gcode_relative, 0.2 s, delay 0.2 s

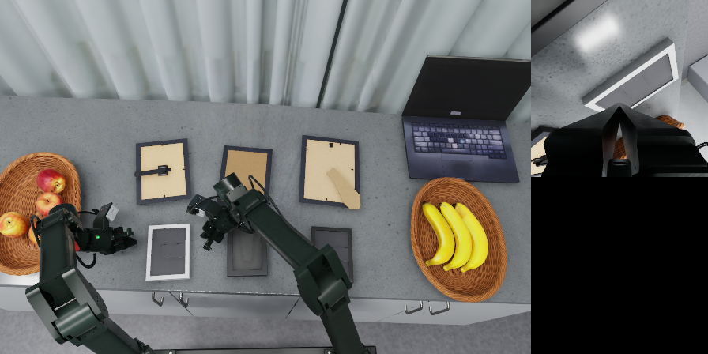R 324 124 76, -13 62 -77, -84 34 42, 0. L 309 316 57, 20 -58 -79, -6 80 -60, 0. Camera -8 2 1135, 43 -4 -90, -1 -100 4

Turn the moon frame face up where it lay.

T1 G91 G1 X1.3 Y-1.2 Z2.4 A-0.1 B-0.1 C-0.2 S0.0
T2 G91 G1 X0.2 Y0.5 Z0.3
